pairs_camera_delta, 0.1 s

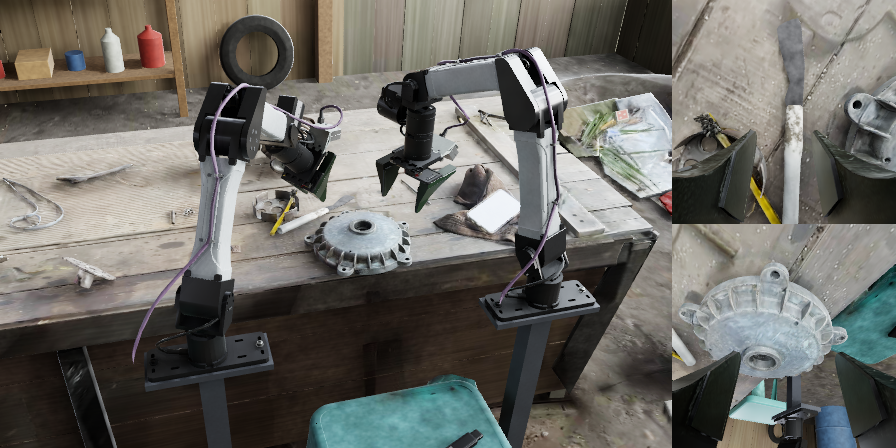R 142 -56 1393, -2 83 56, 71 41 -58, 87. L -49 -75 1510, 47 34 82, 73 37 -58, 50. Camera 812, 1 -84 -54

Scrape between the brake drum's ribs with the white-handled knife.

R: position x=+5 y=+4 z=-5 rotation rx=-1.5 ry=+0.7 rz=-1.1 | L: position x=+5 y=+1 z=+2 rotation rx=+0.2 ry=+1.6 rz=-0.1 grip=-1
